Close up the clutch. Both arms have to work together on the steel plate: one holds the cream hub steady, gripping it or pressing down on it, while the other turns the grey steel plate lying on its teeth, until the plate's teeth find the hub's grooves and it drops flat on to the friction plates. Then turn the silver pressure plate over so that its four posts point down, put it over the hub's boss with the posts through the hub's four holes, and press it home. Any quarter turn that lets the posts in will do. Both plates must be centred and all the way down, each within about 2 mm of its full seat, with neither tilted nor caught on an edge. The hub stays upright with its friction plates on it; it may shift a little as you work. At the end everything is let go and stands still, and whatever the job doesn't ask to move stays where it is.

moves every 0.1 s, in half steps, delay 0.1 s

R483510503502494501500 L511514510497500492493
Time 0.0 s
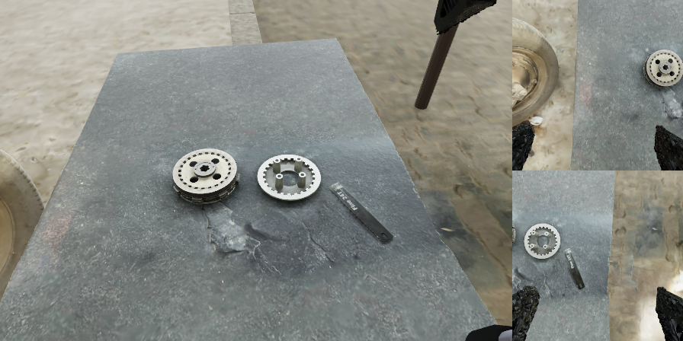C545 R556537338496587549599498511094 L426537326497588548600500508094

R465520507502486501500 L522526519494500484493
R443532512504478502500 L532542529491500473483
R427530518510472503500 L543548539490500466487
R426524519515474505500 L550544540491502464493
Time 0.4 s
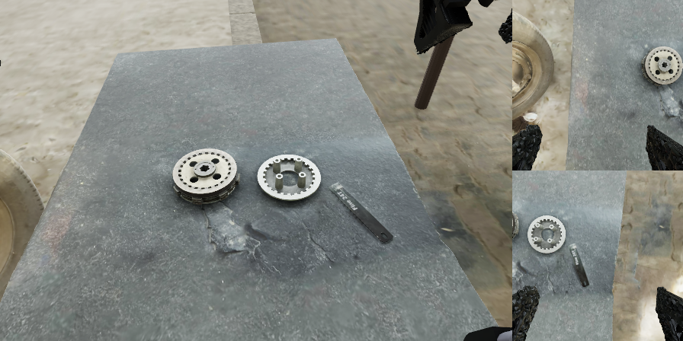C545 R550544339492589545598499520094 L427542328502590543599493509075

R424518523517474506500 L555540542493502463487
R421516526518472509500 L556538541494502462487
R415518528518470509500 L556540541494502462493
R413522527517470511495 L558542542493502459487
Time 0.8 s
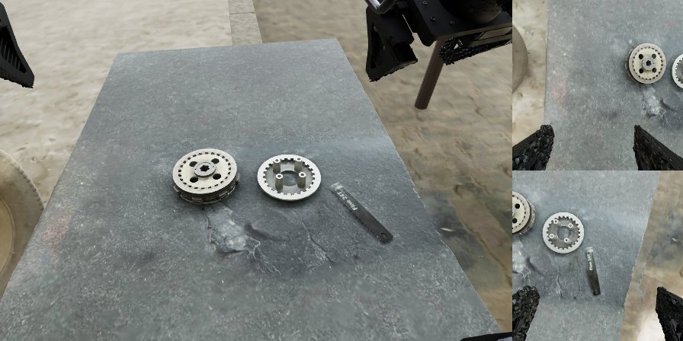C545 R539551341484588544594499534094 L433550333516591537597479510063

R412520526519468511495 L558540542493502459487
R411520528518468513500 L560540541493502459493
R409520527516468512500 L560538541493502459487
R408522529516466512500 L561538539492502458487
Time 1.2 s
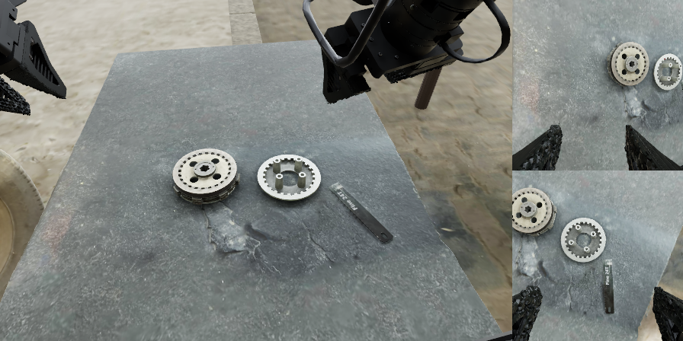C545 R527558343475586545588501548090 L439557338530590533593465511045

R405528529514464512500 L560538541492502458493
R405536531513464511500 L561540539492502458487
R403538530511462510500 L562540537492502458487
R404534529513462511500 L560536536492502458493
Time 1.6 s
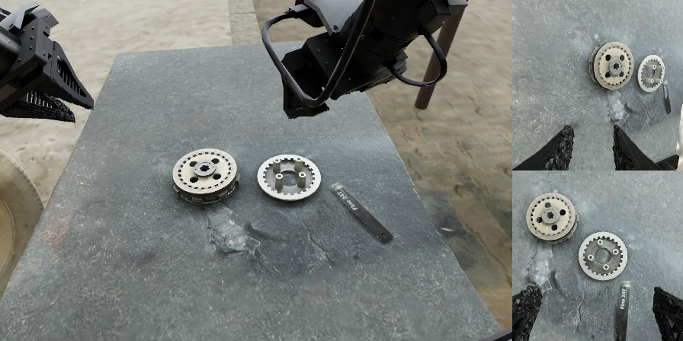C545 R514565346466584542579501561090 L445565343544586528586451514026

R404534529513462511495 L560536536490502457487
R403534526513462511495 L560536536490502457487
R401534525513462511500 L563536535488502456493
R404540522512464512500 L565542532489502459487
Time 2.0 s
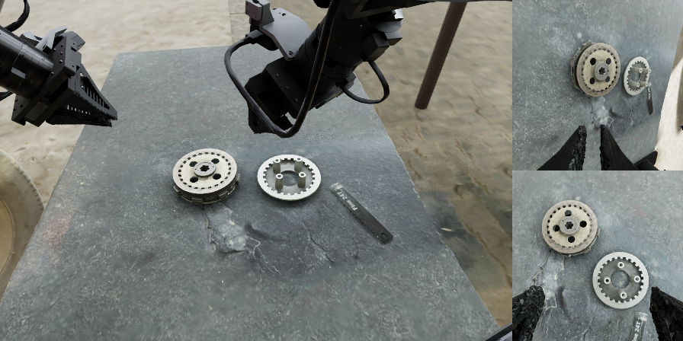C545 R502572349458583538569501573085 L450572349556579524578440517014

R407544521510464512500 L567548531489502459487
R413546520510466512500 L566552528490502462500
R421550519510470512500 L561554525492502467500
R434548517509476509500 L554548522495502473500
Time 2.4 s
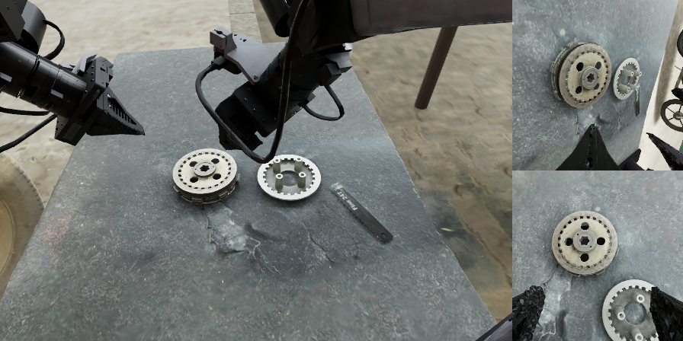C545 R491581352452581533558501581085 L457582353566572520569431520000

R446544516509482509500 L549540517498502477500
R456528512507486508500 L539524512498502481500
R464524509507488508500 L534522508499502484500
R470520507505490509500 L531520504498502486500
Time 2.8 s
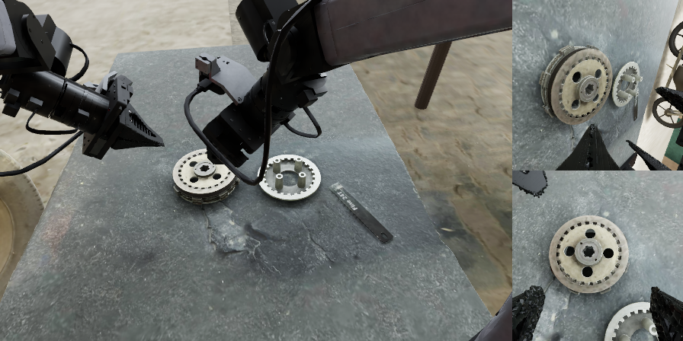C545 R487588354450580533555500584085 L461588356569569520566428520000

R471526504504490506500 L533524501497502488500
R473526500502490505500 L531522500495502488500
R474524498502490505500 L530520499495502488500
R477514498502492505500 L523512498495502488500
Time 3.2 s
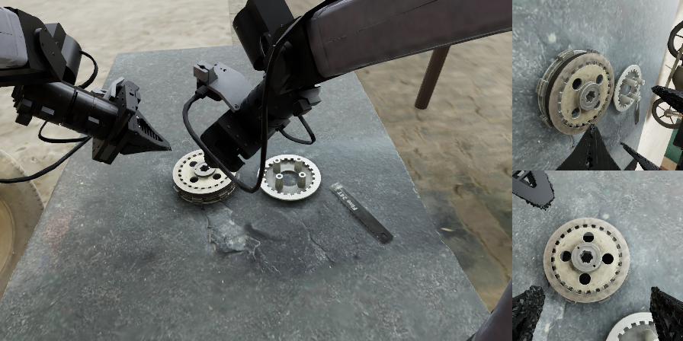C545 R485591355449580533554500584085 L463591357570569521566427519000

R479516498502492505500 L524514496495502488500
R479518498502492505500 L525516494495502488500
R479522498500492504500 L528520493495502488500
R479520497500492504500 L526518493494502490500
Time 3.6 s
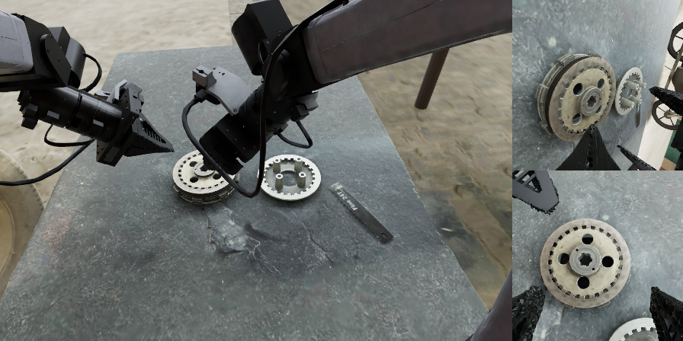C545 R485593356449579533554500584085 L464593357570568521566427519000

R480514495500492504500 L523510494494502490500
R480508495500492504500 L521506494494502490500
R481506493500492504500 L519504494494502490500
R481506493500492504500 L517504493494502490500
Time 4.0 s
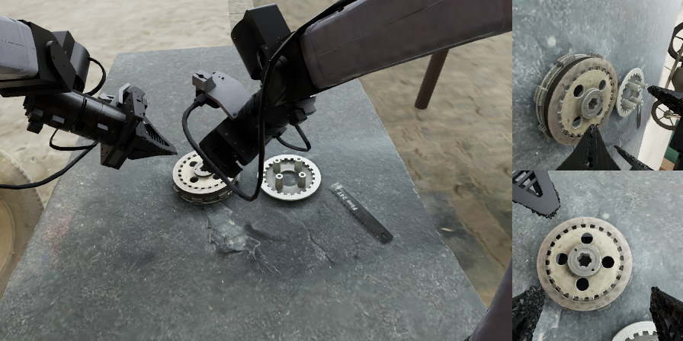C545 R485594356449579533554500584085 L464594357570568521565427519000

R481506493500492504500 L518506491494504490500
R485506495500494504500 L517504493494504490500
R491504496 L512502493495502493500
R496502498 L507498495
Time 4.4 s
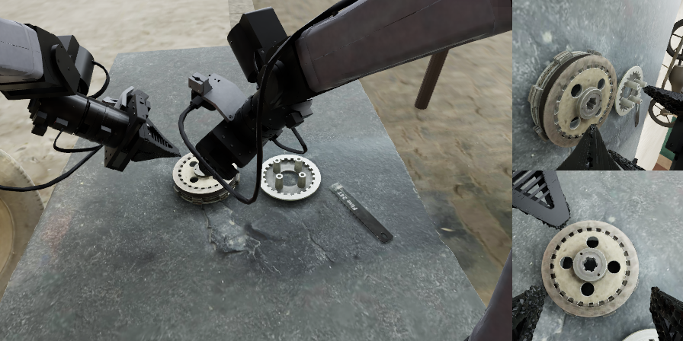C545 R482595355446578532552501586085 L466595357572566519563425520000

L504496497
L501498498
hold
hold
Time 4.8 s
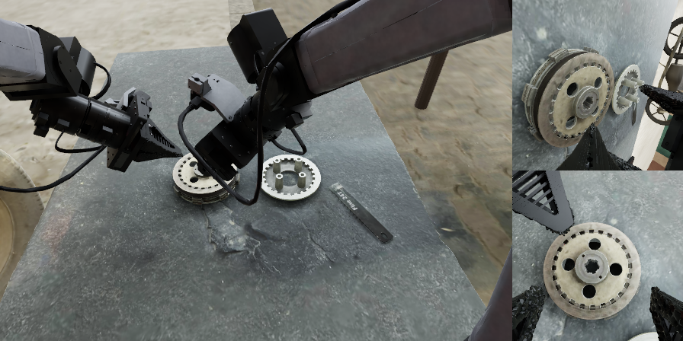C545 R482595355446578532551501586085 L467595356573565519562424521000

hold
R498506499 L507514499
R494514499 L518526500
R489518499500504500500 L525540499
R489520499 L526544506
R494512504 L514534513
R496510509500508500500 L505526518508498502500
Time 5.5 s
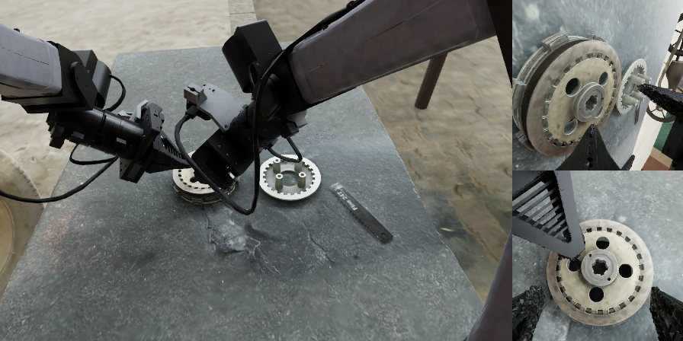C545 R480598354445578530549501587085 L472600354574565515562425523000

R495512511500510500500 L497520519508498502500
R494516508501512498500 L497520516507498504500
R495518506501514498500 L496522513505498503500
R500516509501518498500 L494520508505498503500
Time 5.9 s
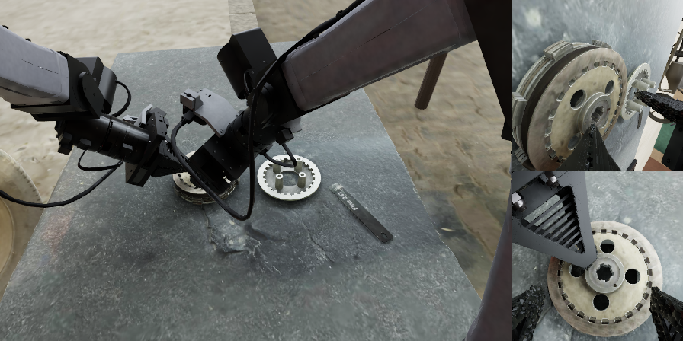C545 R478601353445578530550502587085 L472603355574565517561424522000

R505514513503522499500 L495520506505498503500
R508512515504522497500 L495516506
R509510513504522497500 L493516505
R509508513504522497500 L491516505502498505500
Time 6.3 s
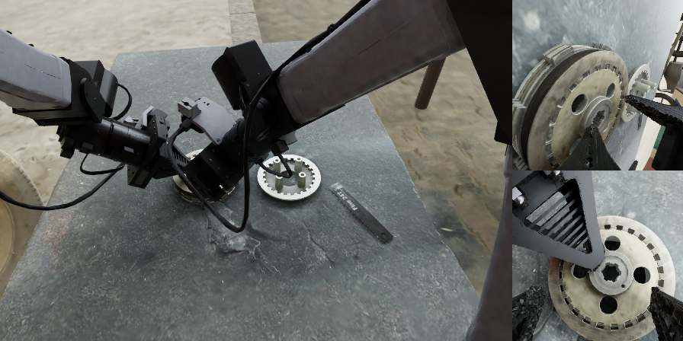C545 R478603353446578533554502584085 L472603356575564518560423520000

R511506514504520497500 L491516505501498507500
R511504514504518497500 L491516505501498507500
R511502514501514498500 L491516505501498507500
R512502512501512498500 L492516503499498506500
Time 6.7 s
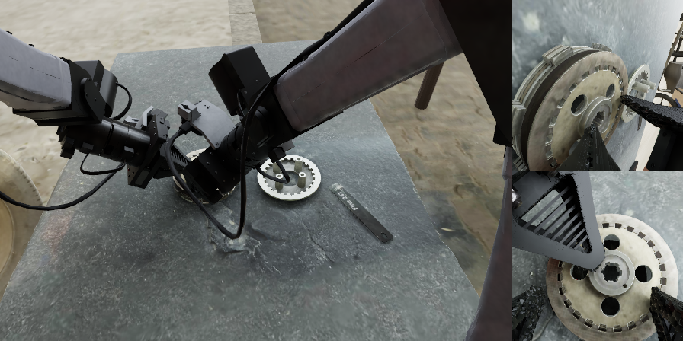C545 R477604353447577535557502582085 L472603356575563518560423520000

R510502512502512496500 L492516503499498506500
R512502512502512496500 L491516500
R511502510502510496500 L491516500497498505500
R508502506501506498500 L492514498
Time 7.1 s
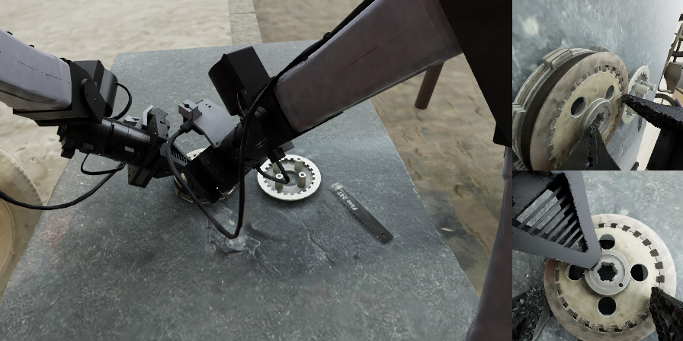C545 R478604354449577537560501580085 L472603356575563519560423519000

R505500504 L492514498
L492514498
L492514498
L492514498
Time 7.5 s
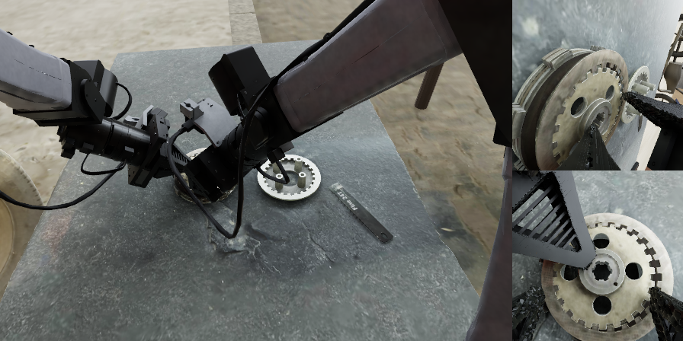C545 R478604354450577538561501579085 L472603356575563519560423519000

L492514498
R500496500 L492514498
R501494498 L492514498
R500490500498504499500 L492514498
R502486501498506499500 L492514498
R503484504498518499500 L492514498
R504482506498528499500 L492514498
R505482507500524500500 L492514498
R507482508500520500500 L493514496496498505500
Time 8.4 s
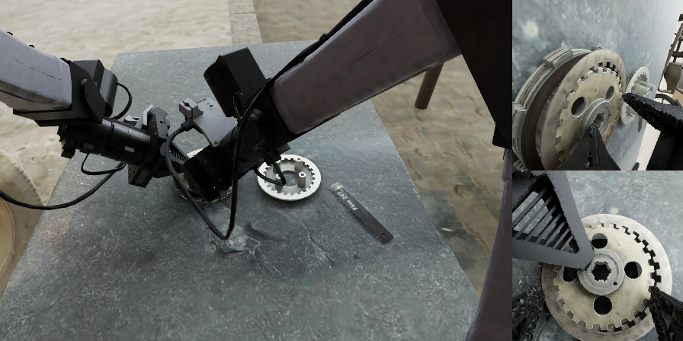C545 R478604354453578542567500574085 L472603357575563519561423518000

R508484506500508500500 L494514495496498505500
R507484508500500500500 L494514495496498505500
R507484508 L495514493494498504500
R503484504 L495514493494498504500
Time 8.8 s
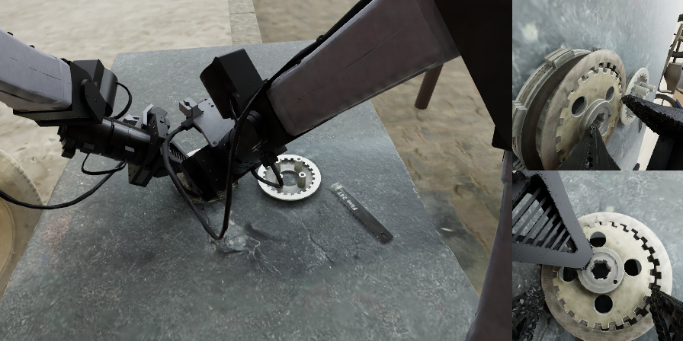C545 R478604354454578542569501572085 L472603357575563520561423518000

R503484504 L495514493494498504500
R503484504 L495514493496498505500
R502484505 L495514493496498505500
R499482506 L495514493494498504500
R497482505 L493514492494498504500
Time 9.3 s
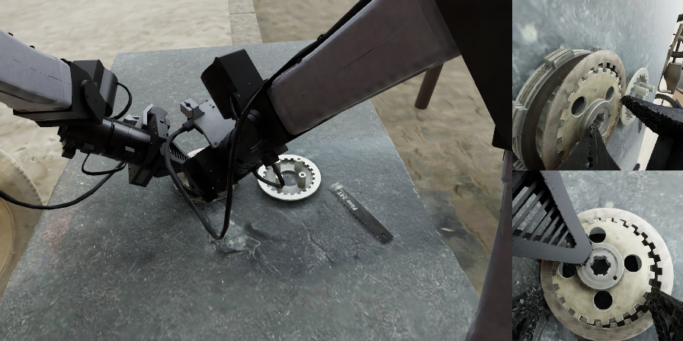C545 R479604354455579541569501573085 L472603357575563520560422518000

R499482506 L493514492494498504500
R499484506 L493514492494498504500
R499484506 L493514492494498504500
R497486505 L495514493494498504500
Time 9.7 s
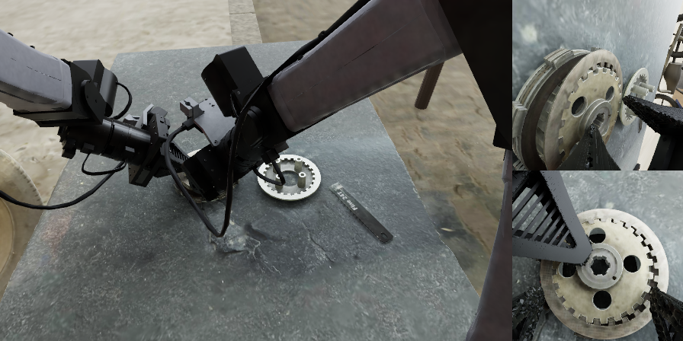C545 R479604354455579541568501573085 L472603357575563520560422518000

R496488505 L493514492494498504500
R494492504 L493514492494498504500
R496496500 L493514492494498504500
R496500500 L495514491494498504500
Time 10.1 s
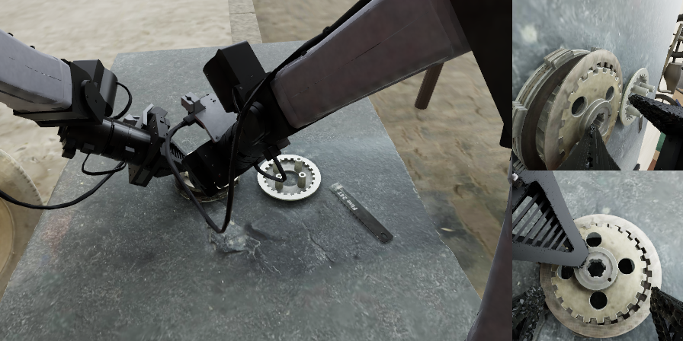C545 R480602355454579542568501573085 L472603357575563520560422518000

R496500498 L495514491494498504500
R496500498 L495514491494498504500
R496500498 L493514492494498504500
R496500498 L493514492494498504500
L493514492494498504500
R499500502 L493514492494498504500
R500500504 L494514490494498504500
R499500506 L495514491494498504500
R499500506 L495514491494498504500
R499500506 L493514492493498505500
R500500509 L493514492494498504500
R500500509 L493514492494498504500
R500500509 L493514492494498504500
R501502507 L495514493494498504500
R501502507 L495514491494498504500
R502504505 L493514492494498504500
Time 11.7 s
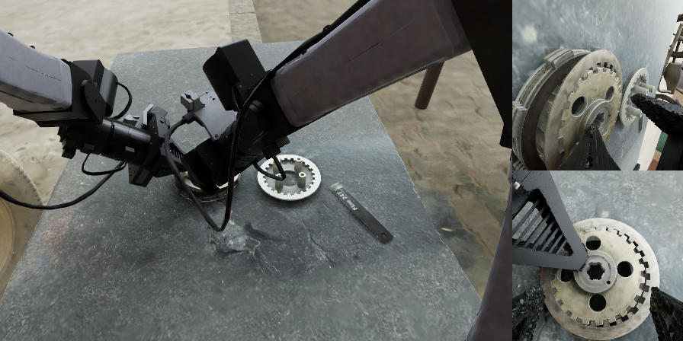C545 R479602356454578542569501573085 L472603357575563520560422518000

R501506503 L493514492494498504500
R500508500 L493514492494498504500
R498508499 L495514491494498504500
R499508497 L493514492494498504500
R499508497 L493514492494498504500
R501508498 L493514492494498504500
R499508497 L495514491494498504500
R499508497 L495514491494498504500
R501508498 L493514492494498504500
R501508498 L493514492494498504500
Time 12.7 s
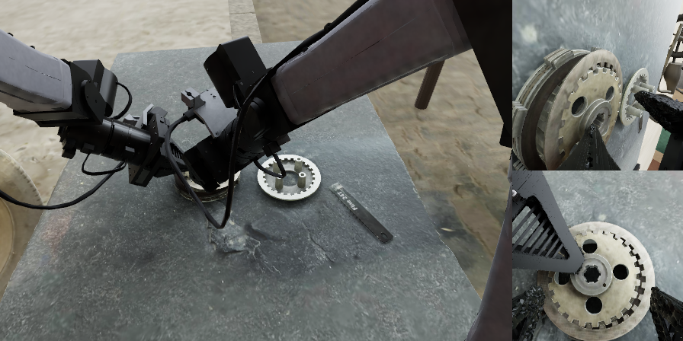C545 R479601356454578543569500573085 L472603357575563520560422518000

R501506498 L493514492494498504500
L495514491494498504500
L494514490494498504500
L493514492494498504500
R499504497 L493514492494498504500
R501506498 L493514492494498504500
R501510498 L495514491494498504500
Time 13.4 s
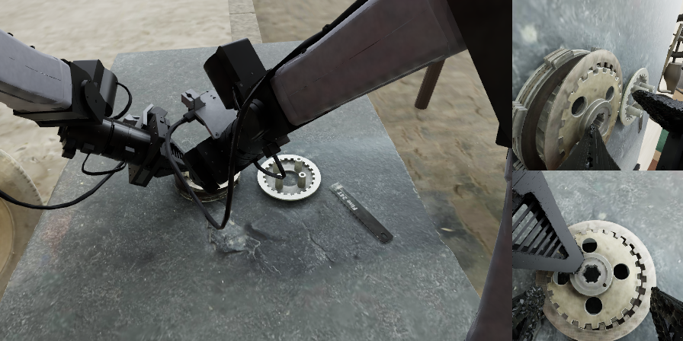C545 R479602357454578543569500573085 L472603357575563520560422518000

R502512496 L495514491494498504500
R503512495 L493514492494498504500
R504512493 L493514492494498504500
R506514492 L493514492493498505500
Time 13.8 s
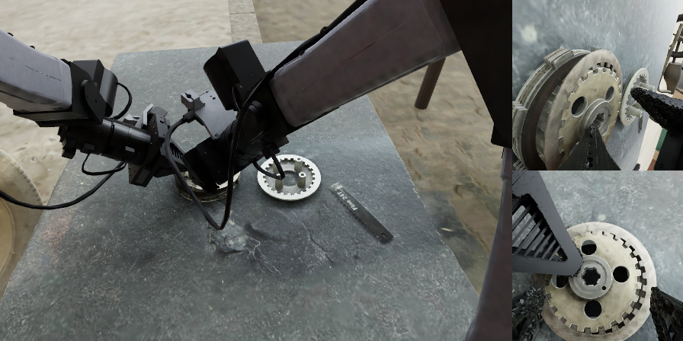C545 R479602357454577543569500573085 L472603357575563520560422518000

R507518490 L495514491494498504500
R508518488 L493514492494498504500
R508520488 L493514492494498504500
R509520487 L493514492494498504500
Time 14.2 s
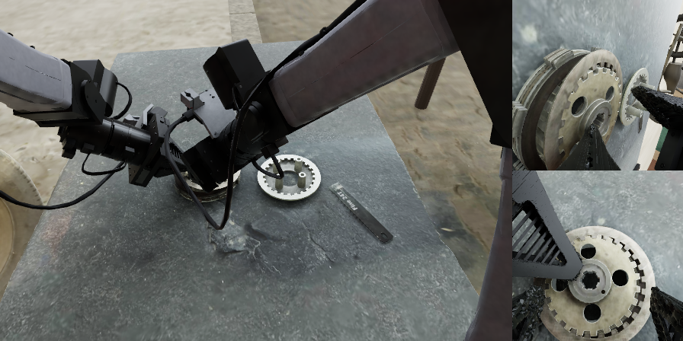C545 R479602358453577544569500573085 L472603357575563520560422518000

R509520487 L494514490494498504500
R509518487 L493514492494498504500
R508514488 L493514492494498504500
R504510491 L495514491494498504500
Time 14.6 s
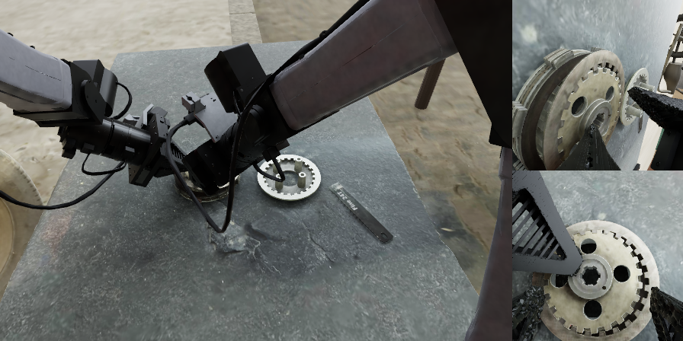C545 R479603357454577543569500573085 L472603357575563520560422518000

R504508493 L495514491494498504500
R504506495 L493514492494498504500
R504506495 L493514492494498504500
R504506495 L493514492494498504500
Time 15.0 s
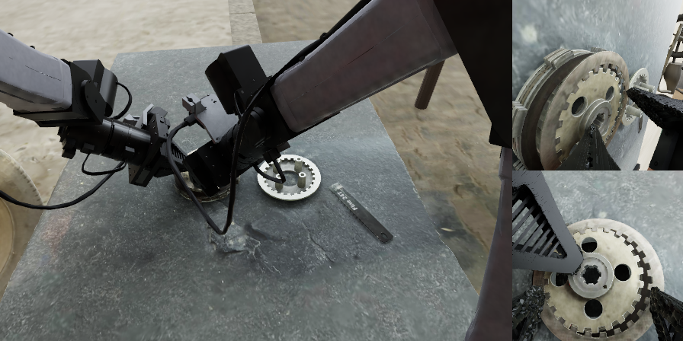C545 R479603357453577543568501573085 L472603357575563520560422518000

R504506495 L495514491494498504500
R504506495 L495514493493498505500
R504506495 L493514492493498505500
R504506495 L493514492494498504500
R504504495 L493514492494498504500
R504504495 L493514492494498504500
R504506495 L493514492494498504500
R504504495 L493514492493498505500
R504504495 L495514493494498504500
R504504495 L495514493494498504500
R504504495 L493514492494498504500
R503504495 L493514492494498504500
R504504495 L493514492494498504500
R504504495 L493514492494498504500
R504504495 L493514492494498504500
R504504497 L495514491494498504500
R502504496498498499500 L495514491494498504500
R501502498498496499500 L493514492494498504500
R501502498498494499500 L493514492494498504500
R499502497498492499500 L493514492494498504500
R497502496498490499500 L495514491494498504500
R496502498500490500500 L493514492493498505500
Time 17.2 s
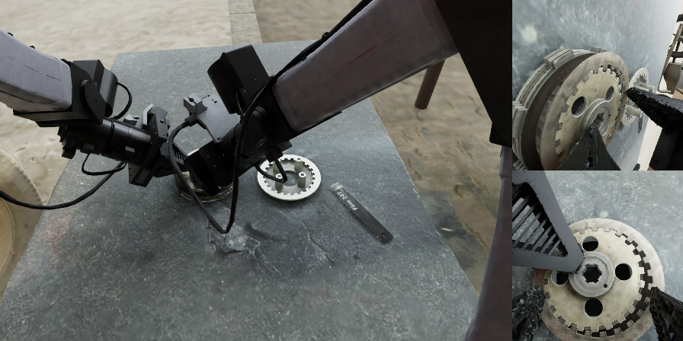C545 R479603356452577542567501575085 L472603357575563520560422518000

R496502498500488500500 L493514492493498505500
R495502497500488500500 L493514492494498504500
R494502499498488499500 L493514492494498504500
R494502499498488499500 L493514492493498505500
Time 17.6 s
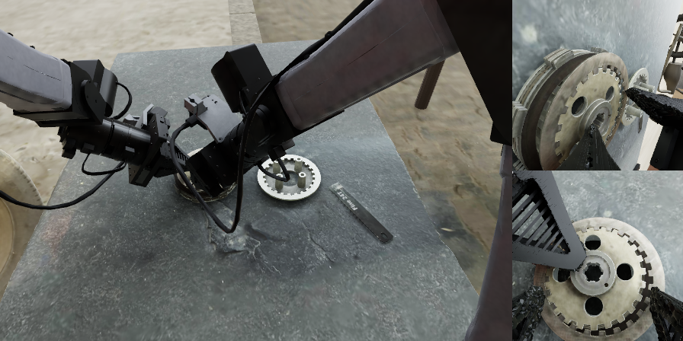C545 R479603356450577540564501577085 L472603357575563520560422518000

R491502500498488499500 L494514490493498505500
R491502500498488499500 L493514492494498504500
R490502502498490499500 L493514492494498504500
R490502502498490499500 L493514492493498505500
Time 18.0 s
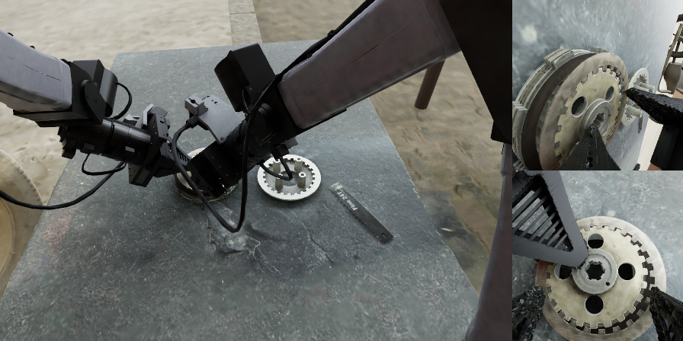C545 R480604356449577538561501580085 L472603357575563520560422518000

R490502502498492499500 L495514491493498505500
R489502504 L493514492494498504500
R489502504 L493514492494498504500
R491502505 L493514492494498504500
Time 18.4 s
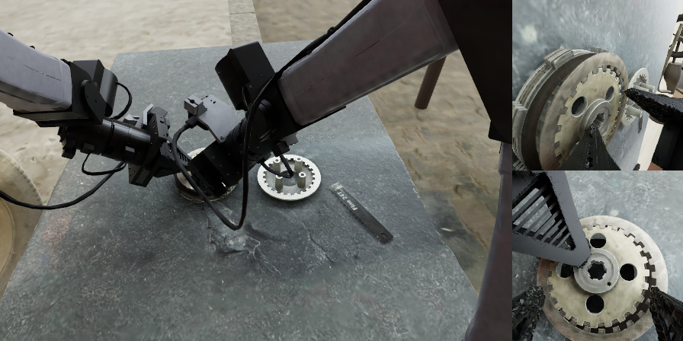C545 R479604356448578536558502581085 L472603357575563520560422518000

R494502504 L493514492494498504500
R494502504 L493514492493498505500
R494500504 L495514491493498505500
R495500502 L495514491494498504500
R494500504504500500500 L493514492494498504500
R495498502505500498500 L493514492494498504500
R495498502505500498500 L493514492494498504500
R496500503505502498500 L493514492494498504500
R496500500505502498500 L493514492494498504500
R496500500505502498500 L495514493494498504500
R494500499 L495514491493498505500
R492500498 L495514491494498504500
R491500496 L493514492493498505500
R489498495 L493514492494498504500
R489500495 L493514492494498504500
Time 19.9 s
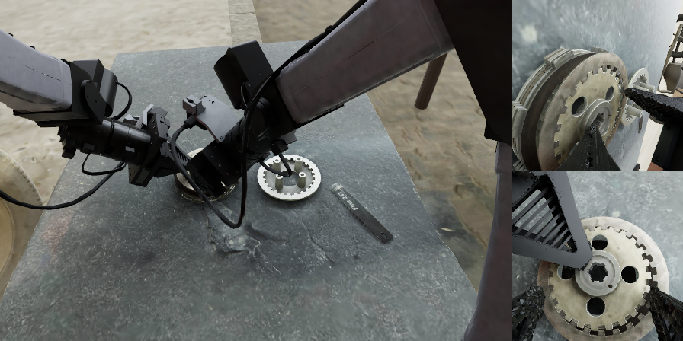C545 R479604356448578535558501582085 L472603357575563520560422518000

R493500496 L493514492494498504500
R496498500 L493514492493498505500
L493514492493498505500
R497498501 L493514492494498504500
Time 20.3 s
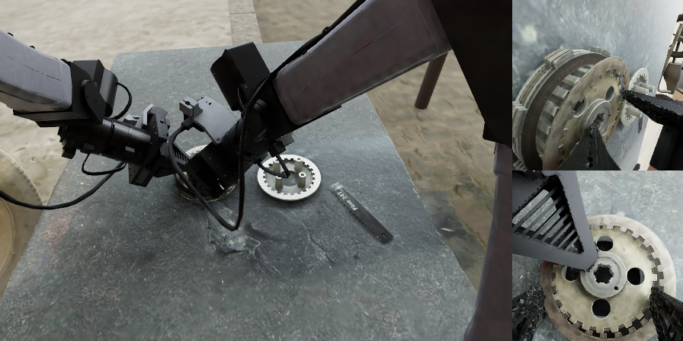C545 R478604355448578535557501582085 L472603357575563520560422518000

L493514492494498504500
R497498501 L493514492494498504500
R497498501 L494514490493498505500
R497496501 L495514493493498505500
R499492502 L493514492494498504500
R498490504 L493514492494498504500
R498488504 L493514492493498505500
R498484504 L494514490494498504500
R498482504 L493514492494498504500
R498478504 L493514492493498505500
R498474504 L493514492493498505500
R498472504503512499500 L496510494494498504500
R497470505504520502500 L497506496494498504500
R499470506504536502500 L499504497494498504500
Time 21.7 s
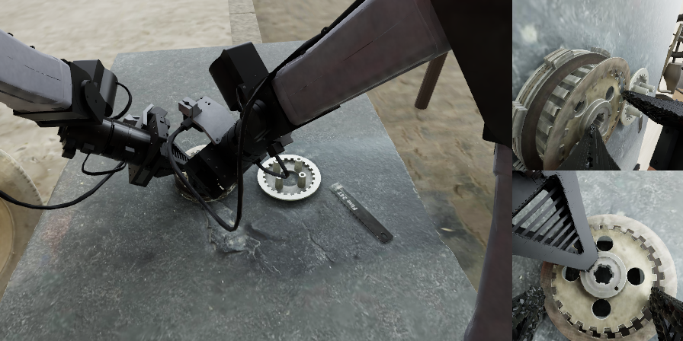C545 R478604355450578536559501581085 L472603357575563520560422518000

R501470507503546504500 L500500500493498505500
R504474506503542504500 L500496500494498504500
R505474509505532504500 L500490500496498505500
R505474512504518506500 L500486500496500505500
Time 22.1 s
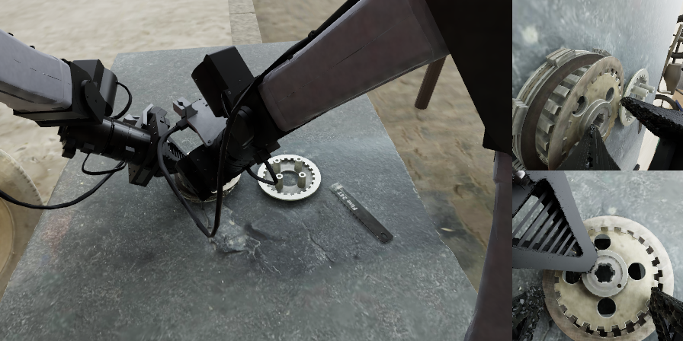C545 R477604354458580543570499571085 L472603357575563520560422518000

R507476512503510508500 L500482500496500505500
R505474513505506507500 L488482505496500505500
R503474512505506507500 L478482509
R501474512505506507500 L470482512
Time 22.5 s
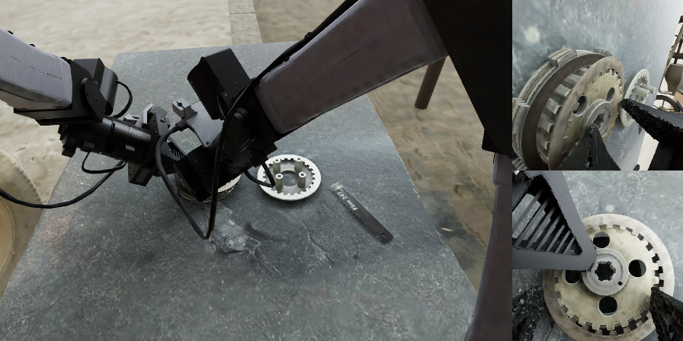C545 R477604354459580543571499570085 L472603358574564519561424520000

R503474512505506507500 L469482514
R503474512505506507500 L464482514
R502474510505506507500 L472482511
R502474510505504507500 L481472511
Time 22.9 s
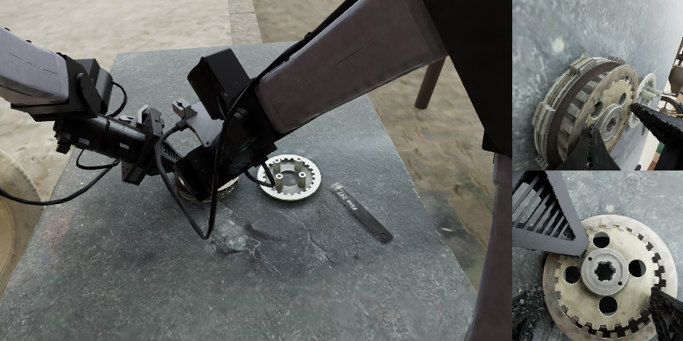C545 R477604354459580543572500570085 L468604359573566518563425522000

R500476509505504507500 L481472511
R499476511506502505500 L478472514
R497478512506502505500 L475472515
R495478511506500505500 L480472513
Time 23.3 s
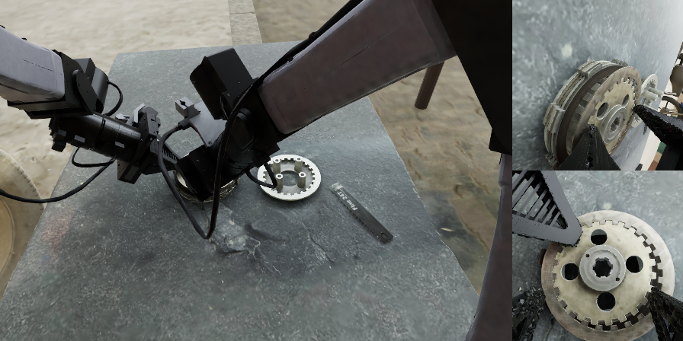C545 R478603354459580544573501568085 L466604359573567518563426522000

R495482511505500503500 L486472511
R494488508 L488474510
R493492505 L491472509
R493492505 L491472509
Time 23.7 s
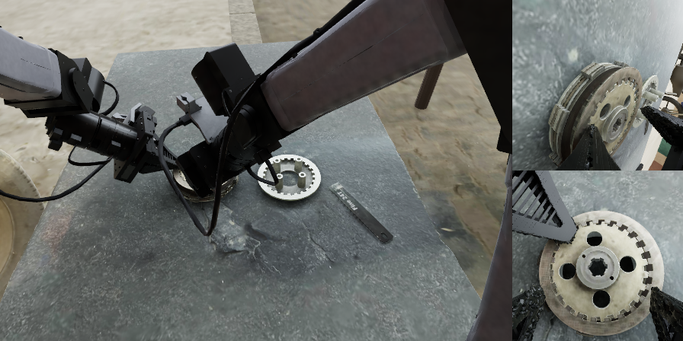C545 R479602354458579544573501568085 L465604360572567518563426521000

R493492505 L491472509
R493492505 L494474508504500495500
R493492505 L502476505504502495500
R493492505 L507480504504502495500
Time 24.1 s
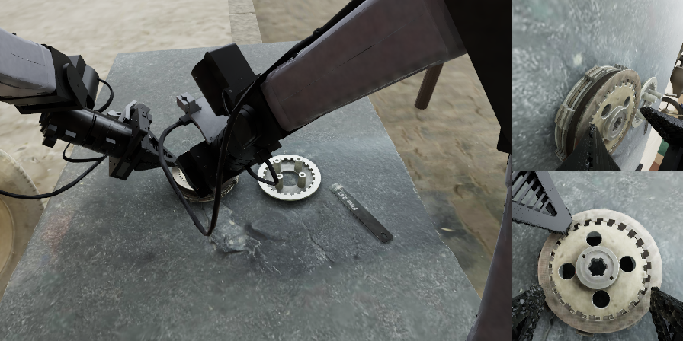C545 R479602355458579545574500568085 L463603360572567518563426522000

R493492505 L508482502504502495500
R495494506 L508484502504502495500
R496494505 L508486502
L505486503
